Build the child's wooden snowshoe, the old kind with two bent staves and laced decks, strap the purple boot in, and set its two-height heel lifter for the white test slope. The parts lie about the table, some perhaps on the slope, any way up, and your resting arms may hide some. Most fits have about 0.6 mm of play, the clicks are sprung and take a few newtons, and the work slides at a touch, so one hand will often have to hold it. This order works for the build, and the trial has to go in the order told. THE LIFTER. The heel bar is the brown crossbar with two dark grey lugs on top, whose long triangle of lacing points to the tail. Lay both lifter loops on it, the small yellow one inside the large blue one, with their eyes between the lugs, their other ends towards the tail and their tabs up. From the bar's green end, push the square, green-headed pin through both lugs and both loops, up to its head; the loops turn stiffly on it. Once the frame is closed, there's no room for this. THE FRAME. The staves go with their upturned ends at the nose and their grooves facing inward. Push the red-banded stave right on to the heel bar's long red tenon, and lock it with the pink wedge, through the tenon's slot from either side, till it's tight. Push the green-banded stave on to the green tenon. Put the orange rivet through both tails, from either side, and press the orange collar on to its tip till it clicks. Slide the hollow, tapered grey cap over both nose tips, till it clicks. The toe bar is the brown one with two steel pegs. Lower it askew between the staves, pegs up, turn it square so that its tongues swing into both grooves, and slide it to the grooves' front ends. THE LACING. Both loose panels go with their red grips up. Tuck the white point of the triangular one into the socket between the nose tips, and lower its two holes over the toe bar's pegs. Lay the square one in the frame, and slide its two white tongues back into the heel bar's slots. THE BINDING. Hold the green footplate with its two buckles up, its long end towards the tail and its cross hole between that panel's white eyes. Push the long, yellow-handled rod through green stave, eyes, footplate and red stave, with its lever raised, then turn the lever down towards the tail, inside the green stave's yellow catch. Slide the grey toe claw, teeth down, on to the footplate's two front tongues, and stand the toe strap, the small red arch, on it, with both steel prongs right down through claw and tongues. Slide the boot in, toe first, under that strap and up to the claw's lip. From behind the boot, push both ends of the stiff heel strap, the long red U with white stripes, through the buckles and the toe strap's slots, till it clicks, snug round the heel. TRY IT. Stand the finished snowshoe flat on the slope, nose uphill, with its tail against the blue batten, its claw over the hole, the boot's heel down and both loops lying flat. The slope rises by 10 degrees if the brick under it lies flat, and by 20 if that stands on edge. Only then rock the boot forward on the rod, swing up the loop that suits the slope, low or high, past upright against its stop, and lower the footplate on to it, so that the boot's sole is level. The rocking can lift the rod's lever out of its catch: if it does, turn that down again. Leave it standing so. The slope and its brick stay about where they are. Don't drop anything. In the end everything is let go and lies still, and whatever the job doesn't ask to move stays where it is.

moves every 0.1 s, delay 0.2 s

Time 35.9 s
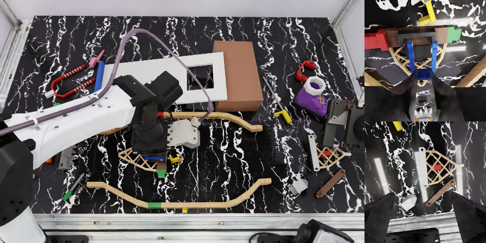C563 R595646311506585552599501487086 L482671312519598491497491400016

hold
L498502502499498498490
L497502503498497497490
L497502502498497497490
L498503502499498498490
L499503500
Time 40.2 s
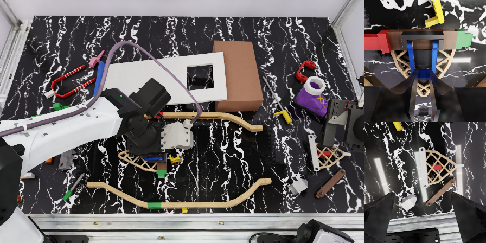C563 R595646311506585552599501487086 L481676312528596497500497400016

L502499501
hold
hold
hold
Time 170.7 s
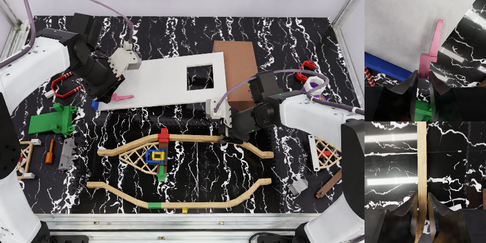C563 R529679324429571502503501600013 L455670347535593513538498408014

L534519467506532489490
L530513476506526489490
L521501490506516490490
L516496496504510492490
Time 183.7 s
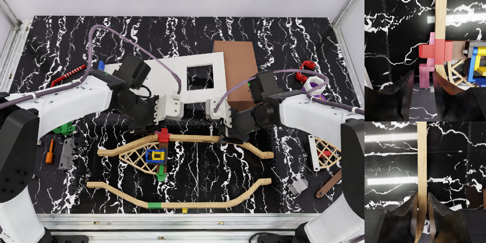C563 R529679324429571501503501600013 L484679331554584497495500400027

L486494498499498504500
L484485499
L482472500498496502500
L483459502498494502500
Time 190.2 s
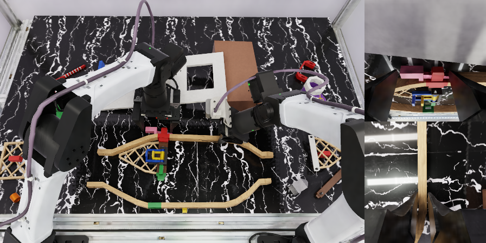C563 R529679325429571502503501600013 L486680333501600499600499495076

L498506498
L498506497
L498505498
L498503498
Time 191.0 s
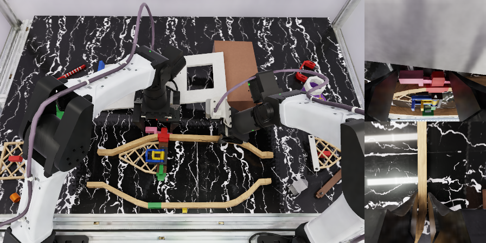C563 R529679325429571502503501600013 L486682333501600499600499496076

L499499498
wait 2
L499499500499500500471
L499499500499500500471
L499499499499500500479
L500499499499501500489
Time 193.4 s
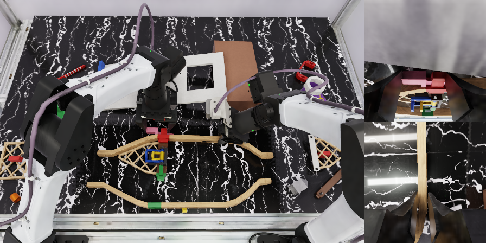C563 R529679324429571501503501600028 L486682332499600497600501495075

L504501504502497498500
L504501504502498498500
L504501503502498498500
L504501503502498499500
L503501502
R508493500 L502492502
R515486500 L501483502
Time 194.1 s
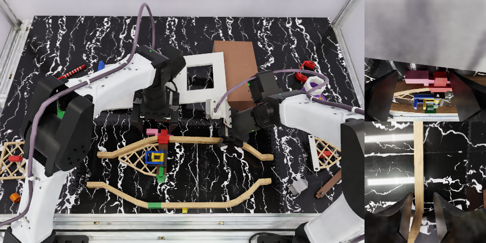C563 R529679324429570501503501600030 L485681332499600497600501495076

R522477497500500499500 L493471499502500498500
R525469497500499498500 L486461498504501496500
R507471483497497492500 L467455490509504492500
R488478468493495485500 L449453484513506490500
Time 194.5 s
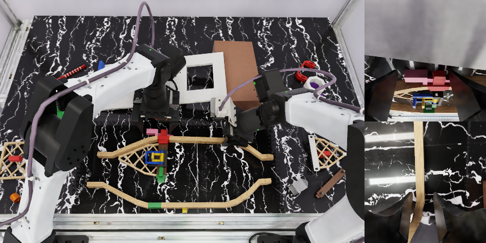C563 R534675324430571502505501600030 L485679332500600498600500496076

R470487450487494476500 L437456481517508489500
R461491439483495469500 L439459488521510488500
R462494439486499466500 L443465492524512490500
R467497441489503464500 L444469492524514493500
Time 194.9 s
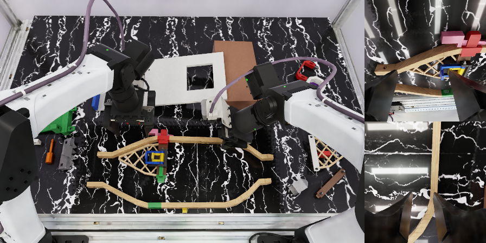C563 R524668313441581491495507600030 L466665323508599508600493494076

R471506442496506463500 L443470491525514497500
R472513445501507463500 L441469490526514499500
R473517449507508465500 L442470490525514502500
R474516455511508468500 L444471489524514505500
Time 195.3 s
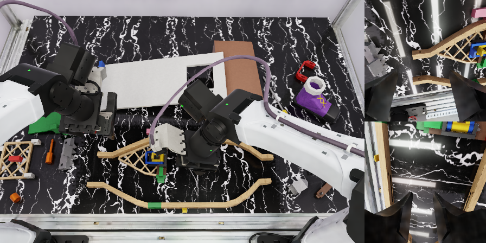C563 R508666294468593484491514599030 L446655318514595529598489486076

R480513468513509473500 L456477492519513506500
R486510478513508478500 L465485493515513507500
R498506492510508484500 L482494497508511505500
R507503501507507488500 L493501498503509503500
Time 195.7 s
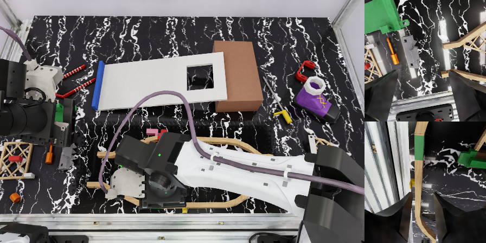C563 R497670278491599492493507599030 L429646314513586549598497479076

R511501506505505492500 L500503501501507502500
R509501506503503493500 L501504501500505501500
R507501506503502495500 L502504501500504500500
R506501505502501495500 L502504501500504500500
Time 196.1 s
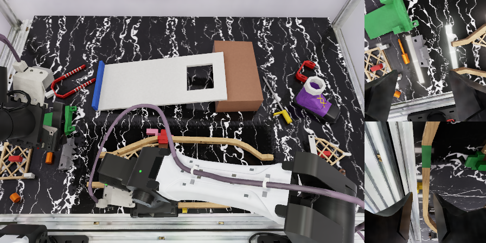C563 R497671277497600496498504600030 L427645314513585551597500475076

R505502505502501496500 L502503501500503500500
R504502503501500497500 L501501502
R502502502 L500500503
L500499503
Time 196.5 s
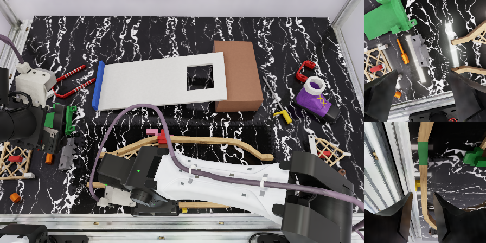C563 R498671278500600498499502600030 L428646313514586550596500472076

L500499503
L500499503
L500499502
hold
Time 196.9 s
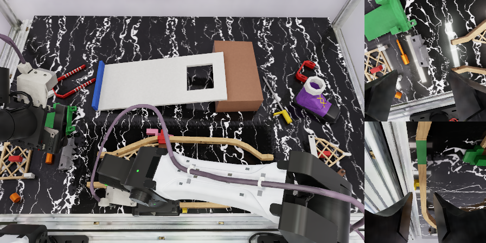C563 R498671278501600498499502600030 L428646313515585550596500471076

hold
hold
hold
R499509500
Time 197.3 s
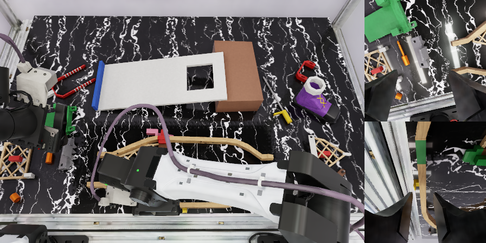C563 R498671278501600498499502600030 L428646314515585550596501471076

R498515499500501501500
R498519499
R500521498
R504522497
R506521496
R506519496
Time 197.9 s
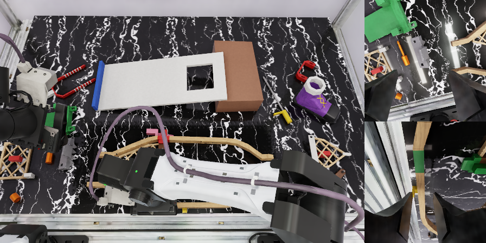C563 R497675279499600499499501600030 L428646314515585550596501471076

R505517496
R505516496
R506517496
R507516496
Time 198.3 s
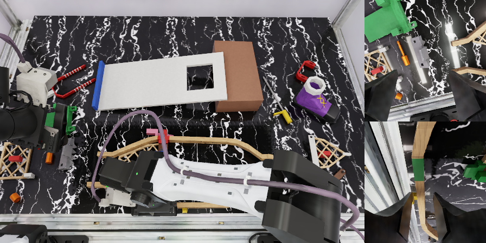C563 R496678279499600499499501600030 L428646314515585550596501471076

R508514495
R507511496
R507509496
R507508495
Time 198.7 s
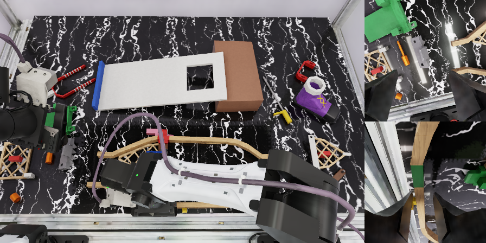C563 R496680279499600499499501600030 L428646314515585550596501471076

R508508495
R508508495
R507507496
R504504497
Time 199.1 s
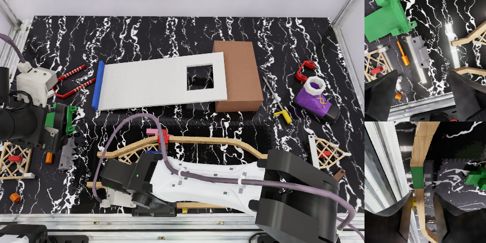C563 R497681279500600499500501600030 L428646314515585550596500471076

R501501498
hold
hold
hold
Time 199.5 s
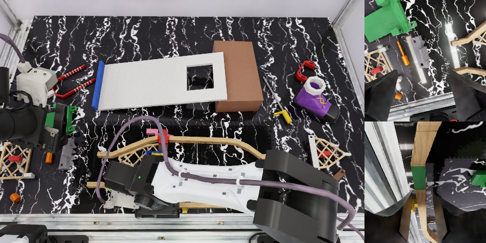C563 R498682278501600499501501600030 L428646314515585550596500471076

R500499500500500500470
R500499500500500500470
R500499500500500500482
R500499500500500500488
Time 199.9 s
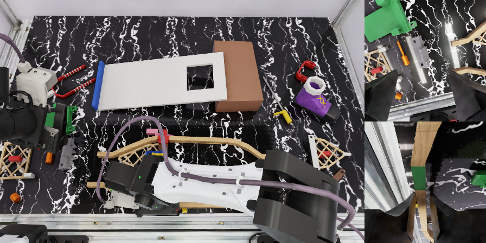C563 R498682278501600499501501600016 L428646314515585550596500471076

R500499500500500500488
R500499500500500500488
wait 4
R500491500
R500482500
R502483508500501500490
R504483514
R504484517499501501490
R502485517
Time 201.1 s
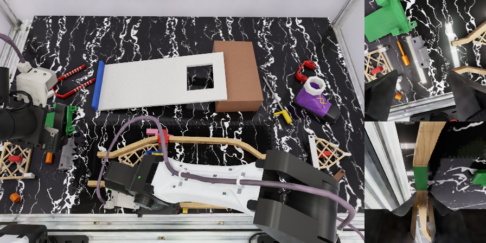C563 R499681279502600498501502600013 L428646314515585550596501471076

R500487516
R498488513500499503490
R497489513500499503490
R497489513499499503490
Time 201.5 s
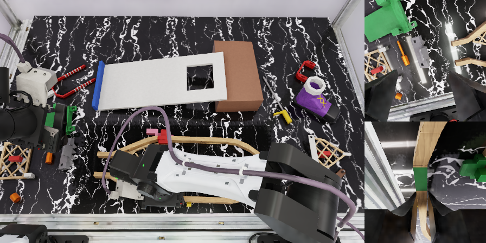C563 R501681283503600497504503600013 L428646314515585550596501471076

R497490514499499503490
R496491513499499503490
R495491510500498503490
R494491507500498503490
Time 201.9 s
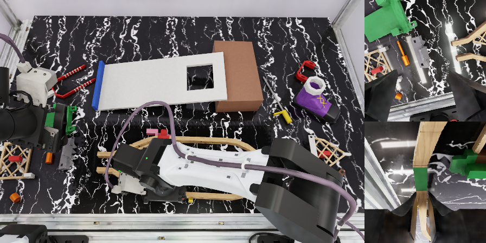C563 R503681286503600497505503600013 L428646314515585550596501471076

R493491504500498503490
R493491504500498503490
R493491504500498503490
R493491504500498503490
R493492504500498503490
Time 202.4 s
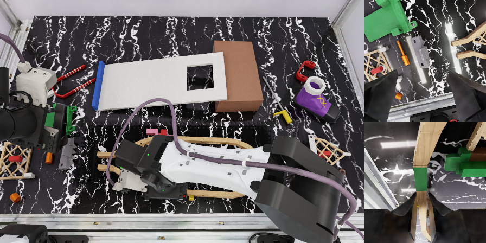C563 R503681286503600497505503600013 L428646314515585550596501471076

R495494503
R499497501
hold
hold
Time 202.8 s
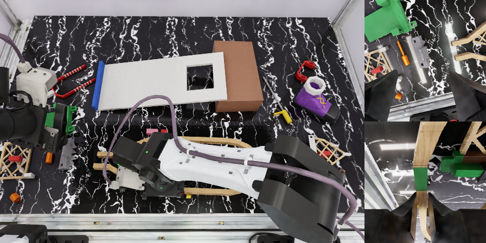C563 R501679287501600497503503600013 L428646314515585550596501471076

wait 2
R500501503
R500503505501501499490
R500505506
R499506507
R499508509502500498490
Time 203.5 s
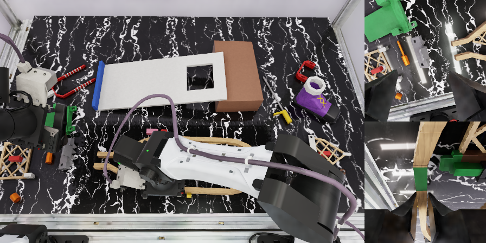C563 R501679288501600497504503600013 L428646314515585550596501471076

R498510510503500498490
R498510508503500498490
R499511506502500498490
R499510505502500498490
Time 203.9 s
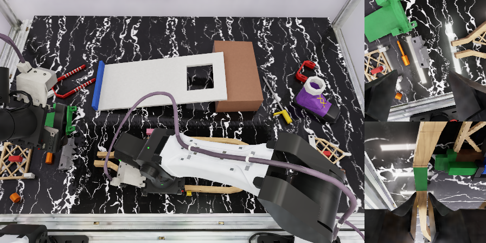C563 R501679289500600497504503600013 L428646314515585550596501471076

R499510505502500498490
R500510505502500498490
R500510505502500498490
R500509504
R500506503
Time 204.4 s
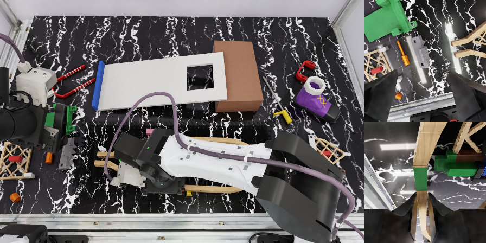C563 R501680289501600497504503600013 L428646314515585550596501471076

R500502502
hold
hold
hold
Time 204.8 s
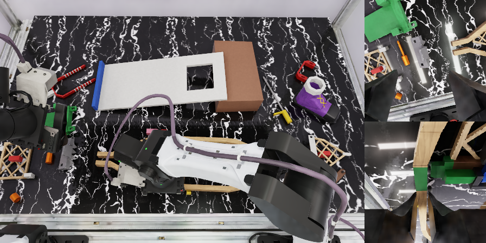C563 R501682290502600499504501600013 L428646314515585550596501471076

hold
R500500502
R500501504501500500490
R500501506
R499501508
R499500506
R499500504
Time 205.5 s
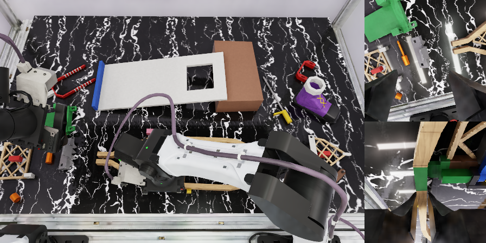C563 R502682291502600499504501600013 L428646314515585550596501471076

R498499502
R498499501
R498499501
R498499501
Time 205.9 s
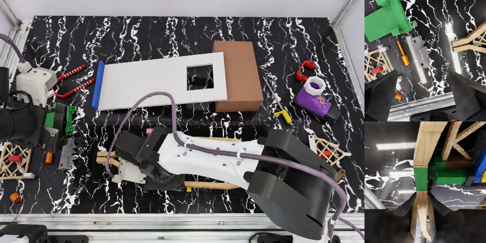C563 R501682292502600500504500600013 L428646314515585550596501471076

R498499501
R498499501
hold
hold
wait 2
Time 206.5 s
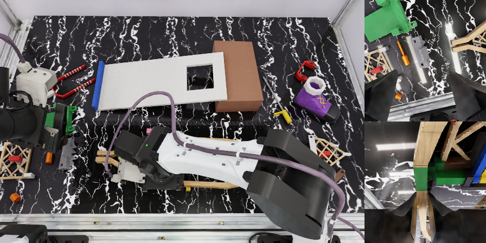C563 R501682292502600500504500600013 L428646314515585550596501471076

hold
R500500502
R500500504499501500490
R500500506
R501500507
R501500505
hold
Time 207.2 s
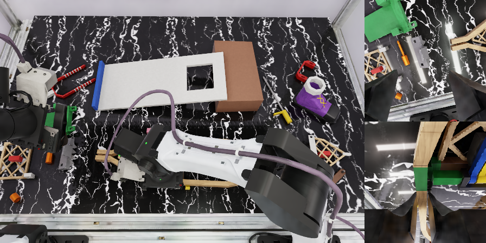C563 R501682294502600500505500600013 L428646314515585550596501471076

hold
hold
hold
hold
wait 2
